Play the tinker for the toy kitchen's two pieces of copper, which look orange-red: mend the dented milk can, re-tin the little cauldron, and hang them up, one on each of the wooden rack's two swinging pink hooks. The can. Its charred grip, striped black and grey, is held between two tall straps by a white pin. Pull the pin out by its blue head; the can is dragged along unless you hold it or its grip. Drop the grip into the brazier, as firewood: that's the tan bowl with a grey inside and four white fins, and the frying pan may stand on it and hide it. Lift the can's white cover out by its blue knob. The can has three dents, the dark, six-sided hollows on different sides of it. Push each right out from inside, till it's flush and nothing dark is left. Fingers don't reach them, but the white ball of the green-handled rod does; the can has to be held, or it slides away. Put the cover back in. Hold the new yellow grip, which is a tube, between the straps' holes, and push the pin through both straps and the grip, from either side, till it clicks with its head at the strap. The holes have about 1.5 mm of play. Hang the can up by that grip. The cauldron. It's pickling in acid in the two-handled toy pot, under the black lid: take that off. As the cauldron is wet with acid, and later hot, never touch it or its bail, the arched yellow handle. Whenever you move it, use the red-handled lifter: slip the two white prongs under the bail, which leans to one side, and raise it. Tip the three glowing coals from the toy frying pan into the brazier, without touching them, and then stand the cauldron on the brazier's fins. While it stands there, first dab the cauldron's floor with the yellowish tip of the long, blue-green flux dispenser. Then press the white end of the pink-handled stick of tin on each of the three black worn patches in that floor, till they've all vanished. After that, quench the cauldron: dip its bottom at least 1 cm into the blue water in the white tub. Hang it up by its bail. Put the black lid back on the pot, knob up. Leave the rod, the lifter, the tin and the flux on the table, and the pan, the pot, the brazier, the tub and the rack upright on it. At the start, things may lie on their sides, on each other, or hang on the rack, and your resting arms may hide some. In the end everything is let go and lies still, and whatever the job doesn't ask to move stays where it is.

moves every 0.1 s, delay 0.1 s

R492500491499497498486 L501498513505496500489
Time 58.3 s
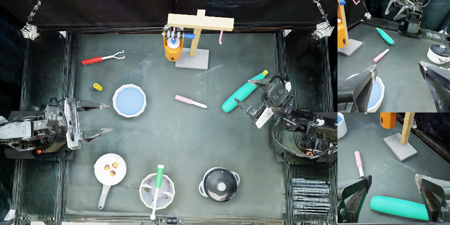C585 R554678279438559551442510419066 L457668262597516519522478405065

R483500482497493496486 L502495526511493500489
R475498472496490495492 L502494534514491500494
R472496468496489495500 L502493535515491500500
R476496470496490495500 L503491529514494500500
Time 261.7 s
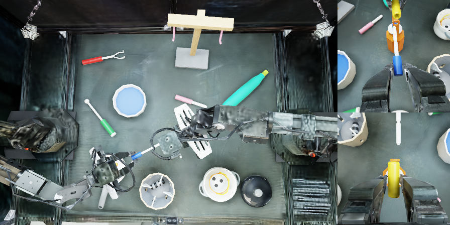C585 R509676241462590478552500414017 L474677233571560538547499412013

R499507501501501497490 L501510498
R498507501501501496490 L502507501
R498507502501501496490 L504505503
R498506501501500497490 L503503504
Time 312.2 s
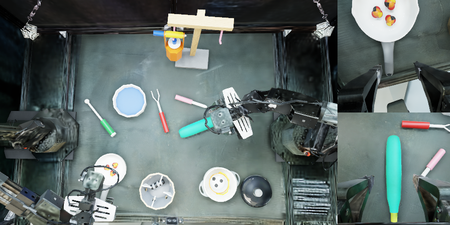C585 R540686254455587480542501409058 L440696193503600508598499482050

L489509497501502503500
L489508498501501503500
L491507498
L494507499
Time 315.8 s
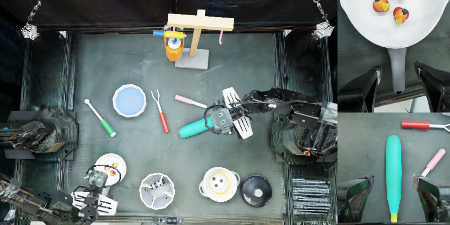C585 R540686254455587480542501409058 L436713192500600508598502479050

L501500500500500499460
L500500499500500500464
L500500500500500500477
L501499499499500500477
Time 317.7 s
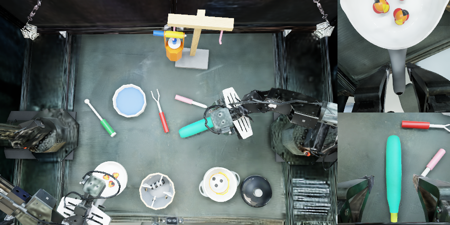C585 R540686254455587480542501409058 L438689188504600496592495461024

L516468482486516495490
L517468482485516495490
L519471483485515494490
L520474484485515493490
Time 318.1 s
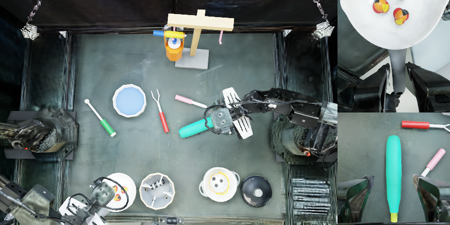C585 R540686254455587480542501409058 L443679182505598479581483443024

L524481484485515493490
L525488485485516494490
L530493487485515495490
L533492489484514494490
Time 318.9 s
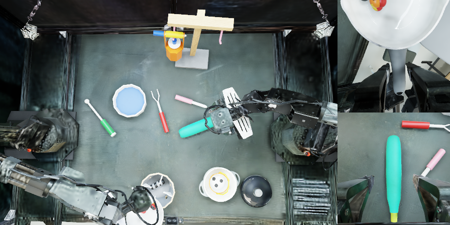C585 R540686254455587480542501409058 L458673175500581442550449429024

L514489509477501500490
L510490512477498500490
L505492513476498503490
L501496514476500505490
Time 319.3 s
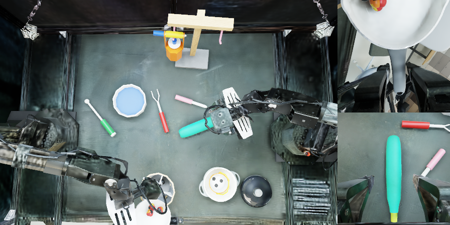C585 R540686254455587480542501409058 L463670178499563422546431444024

L499497515476501506490
L500496515476500506490
L502496515476499505490
L504495517476498504490
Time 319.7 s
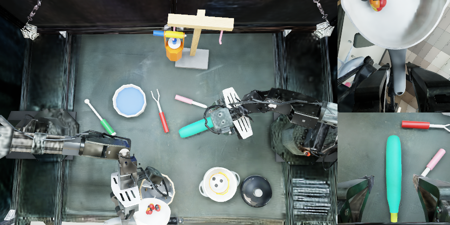C585 R540686254455587480542501409058 L462669183495538408549420464024

L505494519475497502490
L506493521475496501490
L506494522475496502490
L505496522476497502490
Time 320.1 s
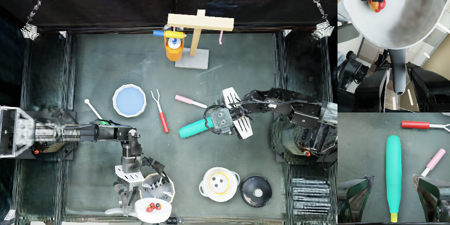C585 R540686254455587480542501409058 L464667189497511401551415489024

L503497515484498502490
L502498513485499502490
L502498513485499501490
L501499514484499501490
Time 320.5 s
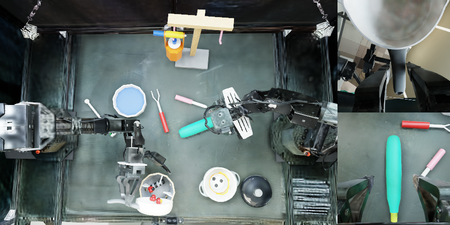C585 R540686254455587480542501409058 L465666194498490401552415507024

L502498511489498501490
L501498509491499501490
L501498509491499501490
L501498510490499501490
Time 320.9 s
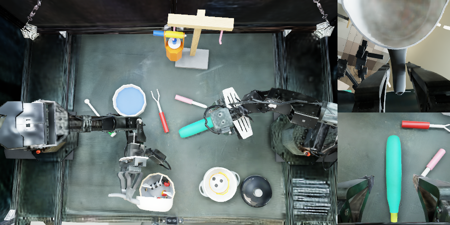C585 R540686254455587480542501409058 L465666197498477403553417518024

L502498511489499500490
L502498511489499500490
L502497508493499500490
L503496505496498499490
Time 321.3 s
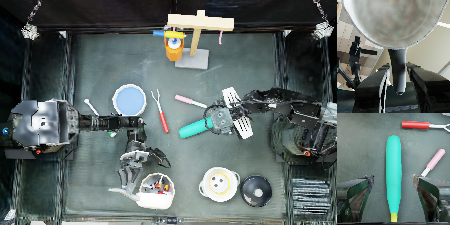C585 R540686254455587480542501409058 L465667200498467406555421527024

L502496503
L502497502
L502497503
L501496503
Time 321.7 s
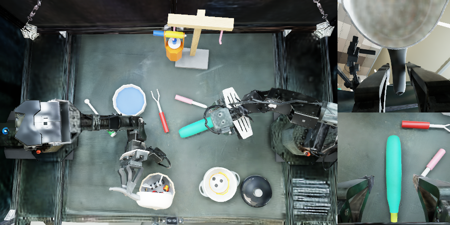C585 R540686254455587480542501409058 L465667201499465406555421528024

L501498502
L501498501
hold
hold
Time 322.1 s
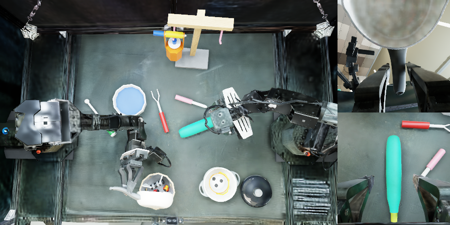C585 R540686254455587480542501409059 L465666201500465406554421530024

hold
R497502501503495498483 L499494493508500499490
R495505501506491496483 L499488486516500498490
R492506502509487495490 L493484480521502497490
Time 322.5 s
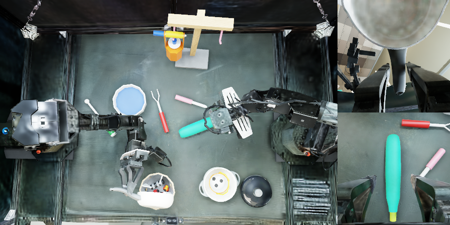C585 R540687255457588481544502410047 L466665200500469405553420526024

R490506500510485495500 L486484477522505497490
R489506500510484494500 L474490476521510497490
R488506501510484494500 L467495478520513496490
R488506502511485495500 L462500483519515495490
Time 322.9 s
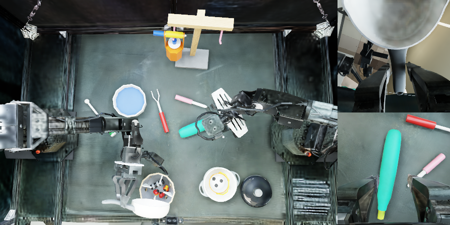C585 R538689257466593484558508419042 L461661194493494400551414501024

R488506502511485495500 L461503487518515494490
R486505502511484495500 L462505491518515494490
R486505502511484495500 L462506494518514494490
R487506503511485495500 L464509497519514494490
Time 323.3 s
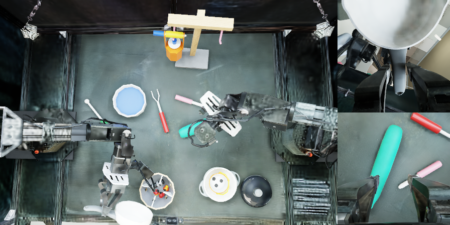C585 R535692259475597491573512432042 L448663191475517405543414474024

R486504502511485495500 L465510500520513493490
R485504503511485495500 L469513504520511493490
R484504502511484495500 L471514506520510492490
R484504502511484495500 L474518510521509492490
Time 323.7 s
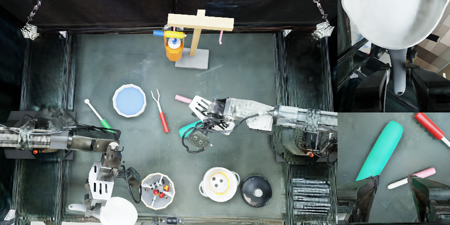C585 R531695262483599500584515448042 L436666192464541416530420448024

R483504503511485495500 L476520512521508492490
R482503502512485496500 L481522514521507491490
R482502503512485496500 L483524516521506491490
R481502502512485496500 L487526518521505490490
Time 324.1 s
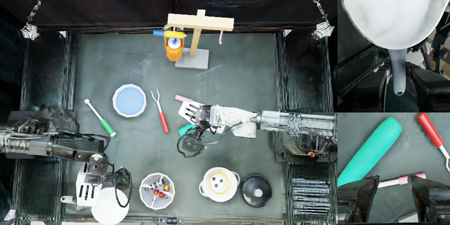C585 R526697265489599511593515465042 L428673197462563433516433428024

R481502502512485496500 L490527521522504489490
R480501501512485496500 L493528523521503489490
R479500501513485496500 L497529524521503488490
R478499500513485496500 L500530525520503487490
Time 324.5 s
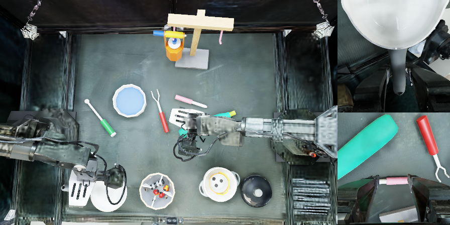C585 R520699267492597523598512484042 L425682206468583453504452412024

R478500500513485496500 L502530526520503486490
R477499499513485497500 L505528527519504485490
R477498498513486497500 L508526527518504484490
R476497498513486497500 L511524526517505483490
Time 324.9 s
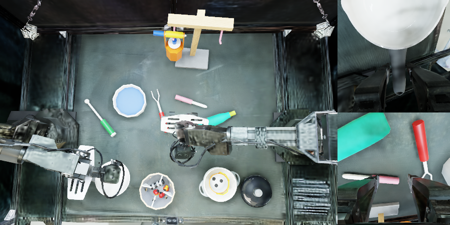C585 R513700269492593536600507502042 L426691216482595475494474404024

R476497497513485497500 L513521525516506483490
R476497496513486497500 L513524521514507483490
R477496495513487498500 L513525517511507485490
R482494495510490499500 L511522512508506488490
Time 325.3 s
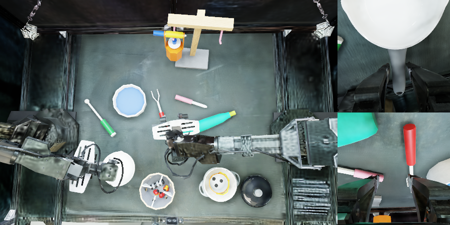C585 R505700269490587548598501518042 L430699225500600493484493401024

R485494495507492499500 L507520506505503493490
R488493497506494500500 L504519502503502497490
R490493497506494500500 L501519500
R490492496505495501500 L501517500
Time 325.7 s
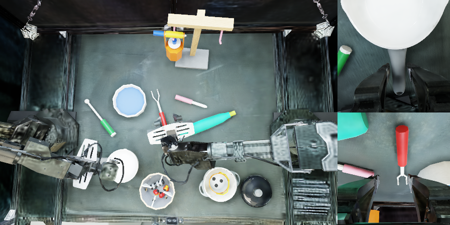C585 R501700269488583554597497526042 L432705227508600498480499402024

R491492496504495501500 L501514500
R492493497503496501500 L500513501
R493493497503496500500 L500513501
R493493497503496500500 L500513501
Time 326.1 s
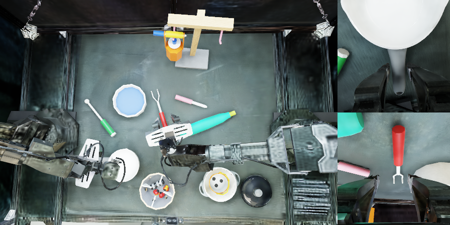C585 R499700268487581557596495529042 L432709227508600498480500402024

R493493497503496501500 L501512501
R494492496502497501500 L500509501
R495492497502498501500 L500506501
R497493497 L499505500
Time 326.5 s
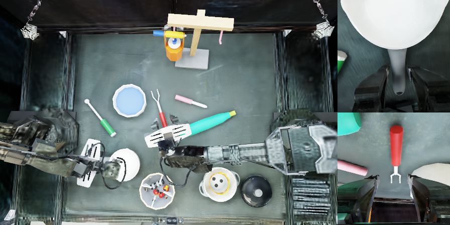C585 R498700268486580558595494531042 L433711227508600498480500402024

R496492498 L501504501
R497492497 L500504501
R497492497 L500505501
R497493498 L500503500
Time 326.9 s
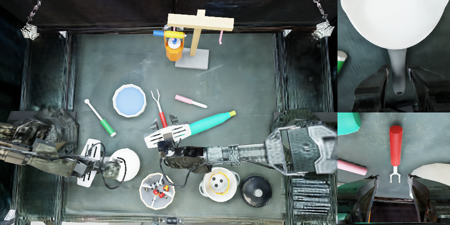C585 R497700268486580559595493532042 L433711227508600499480500402024

R497493499 L500502500
R499495500
R499495500
R499496500
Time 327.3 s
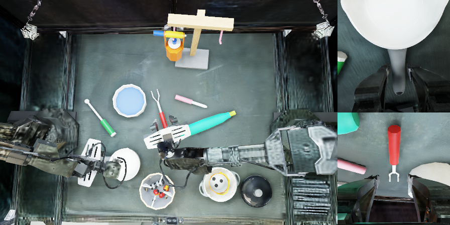C585 R497699268485579559594494532042 L433712227508600499480501402024

R500497500
hold
hold
hold
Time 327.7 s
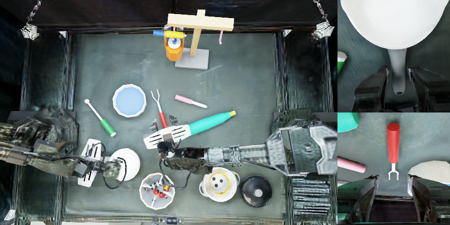C585 R497698268485579559595494532042 L433712227508600499480501402024

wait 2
L500500500500500499519
L500500500500500499519
L500500500500500499515
hold
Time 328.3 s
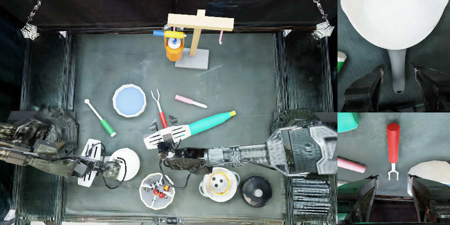C585 R497698267484579559594494532042 L433712227508600499480501402041

hold
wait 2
R500508501
R499515502
R500524504 L499488500
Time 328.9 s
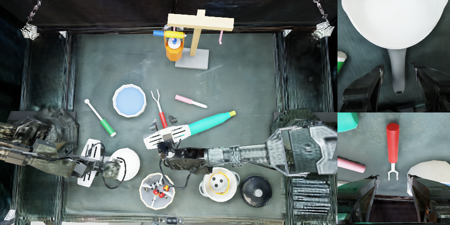C585 R496698267484579559594495533042 L433712227509600499480501402042

R502531505 L500479500
R504529506 L501479499
R504524505 L503480498
R505521506 L503481498
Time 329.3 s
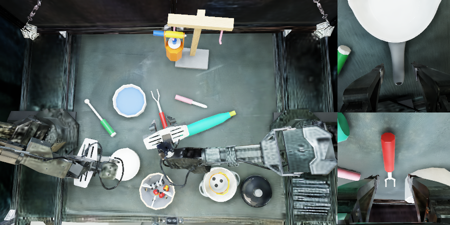C585 R495704267482579559594496534042 L431707228508600500480501402042

R505520506 L503482498
R505518507 L503485498
R505516507 L503487498
R505516507 L503488498
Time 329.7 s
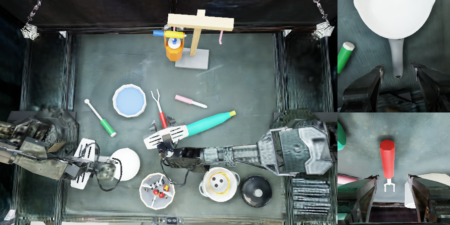C585 R495707267482579559594496534042 L431702228508600500480501402042

R505515506 L503488498
R506515508 L503488498
R506514508 L504490498
R505513507 L504493497
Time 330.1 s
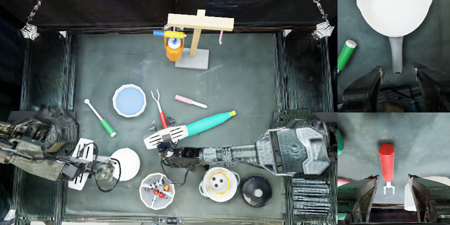C585 R495709267482579558594496534042 L431699228508600500480501402042

R506511507 L503495498
R506511507 L503496498
R506511507 L504497498
R505509507 L504497498
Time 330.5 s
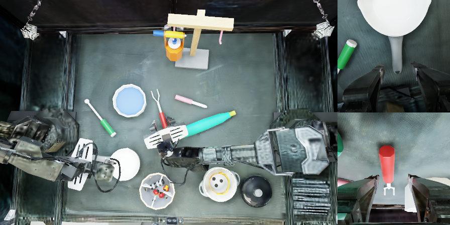C585 R495710267482579559594496534042 L431698228508600500480501402042

R504508505 L503497498
R503505503
R502502501
hold
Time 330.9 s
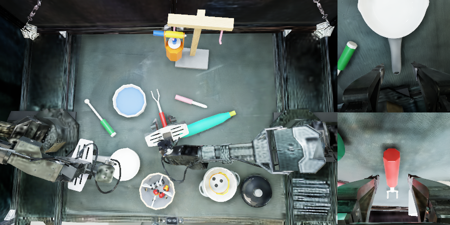C585 R496712269484579559594495533042 L432698227509600499480501402042

hold
hold
R500500500500500500460 L500501500500500500523
R500500501500500500460 L500500500500500500523
R501501501500500500473 L500501500500500500512
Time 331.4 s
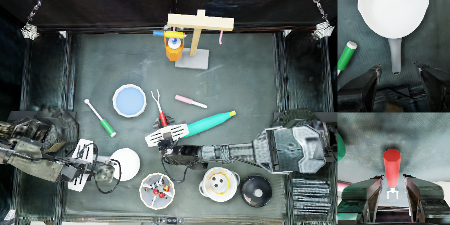C585 R496712269484579559594495533022 L432698227509600499480501402057

R499500500500500501483
R500501500500500500483
R500500500500500500483
hold
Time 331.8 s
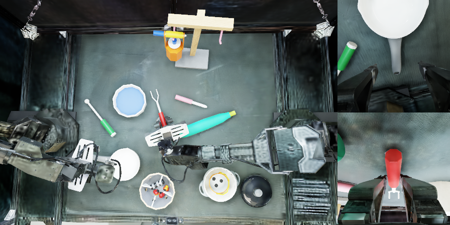C585 R496712269484579559594495533017 L432698227509600499480501402064

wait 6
R500484497
R501470495
R500470495
R498462489498505506490
R498457484496509509490
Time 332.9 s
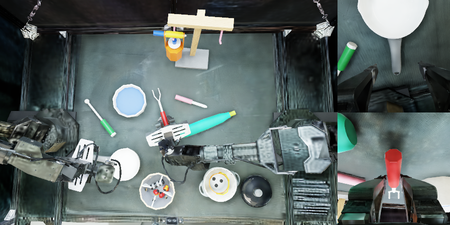C585 R498708269487579559595492531017 L432698227509600499480501402064

R496458482496508510490
R498463479494510512490
R499468476493513514490
R500468474492516515490
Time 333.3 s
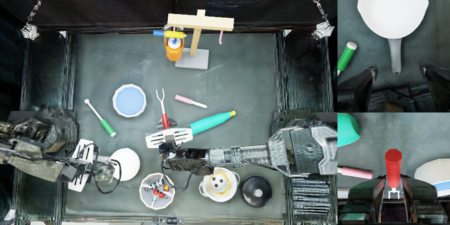C585 R500699265488581557598503518017 L432698227509600499480501402064

R501470473491516514490
R501470474491516514490
R502470473491516514490
R503471473491517514490
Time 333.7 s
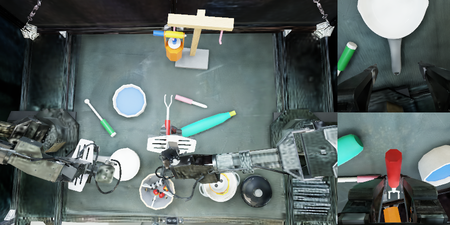C585 R503694257488585552598517494017 L432698227509600499480501402064

R503470472491517514490
R504472472490517514490
R504472471490516514490
R506474471489517513490
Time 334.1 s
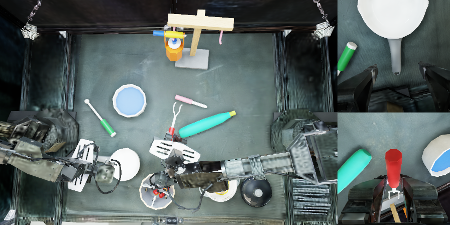C585 R506689248488588546591528469017 L432698227509600499480501402064

R507475471489517512490
R509478471489517511490
R509478471489517510490
R511480471489517510490
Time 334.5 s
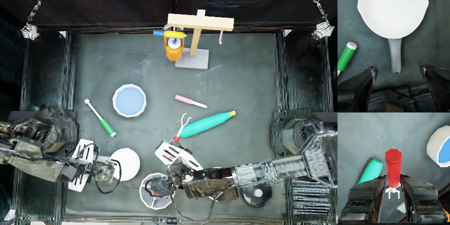C585 R509684239487592538577533446017 L432698227509600499480501402064

R512481470489517509490
R512483470488517509490 L514496500500497498500
R513485470488517508490 L528491499501495496500
R512486474490515507490 L540487501501493494500
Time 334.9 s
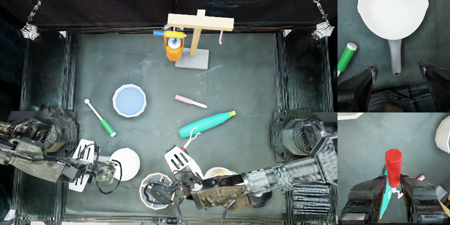C585 R513681229487595529558531425017 L434697227509600500480501402064

R510488477491513506490 L545486503501491493500
R510489478491512505490 L546485504500490492500
R507491483494507504490 L532489503500493494500
R507491483494506504490 L533489505500493493500
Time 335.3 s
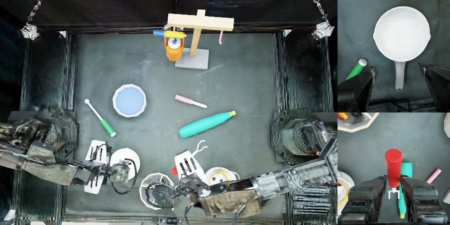C585 R516679222486597522543526413017 L447694227516599502489504401064

R508491481493509504490 L538488506500493493500
R509490478492511504490 L544486508501491492500
R507491482494507503490 L533488506500493494500
R507492483494507503490 L533489507500494493500
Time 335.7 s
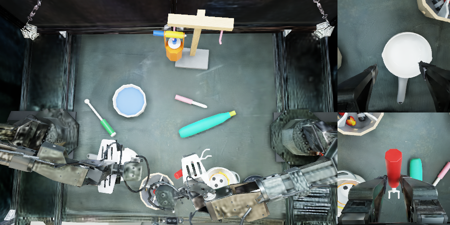C585 R518678217486598517531520407017 L458691228521598504496505400064

R509492482493509503490 L538488509500493492500
R510491480492511504490 L544487511501491491500
R507492483494507503490 L532490509501493494500
R507492483494507503490 L533491511500494494500
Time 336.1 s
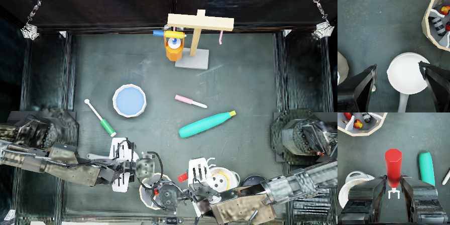C585 R521677213487598512518514403017 L470689230527596507504506400064

R508492482493509503490 L539491512500493493500
R510492480492511503490 L545490515500491491500
R507492483494506503490 L532491512500494493500
R508488483494506502490 L532493513500494493500
